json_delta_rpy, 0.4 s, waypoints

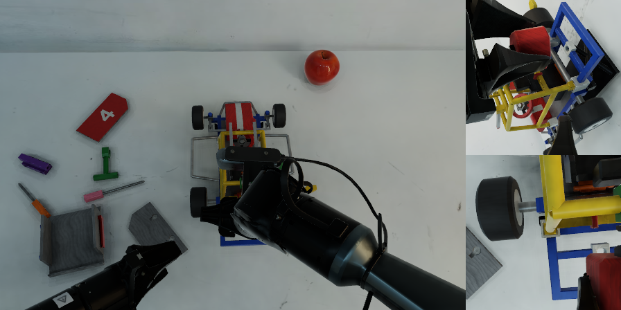R 325 -4 129, 31 5 -95, -3 -100 -6, 42. L 258 120 135, 58 -68 -45, -22 41 -89, 55. Camera 97 23 684, 53 0 -85, -1 -100 0

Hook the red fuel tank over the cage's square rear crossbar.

{"right": {"position": {"x": 11.9, "y": 1.9, "z": -9.2}, "rotation": {"roll": -3.4, "pitch": -4.4, "yaw": 3.8}, "grip": 0.00}, "left": {"position": {"x": 0.1, "y": 0.1, "z": 0.1}, "rotation": {"roll": -0.1, "pitch": 0.0, "yaw": 0.0}, "grip": 0.56}}
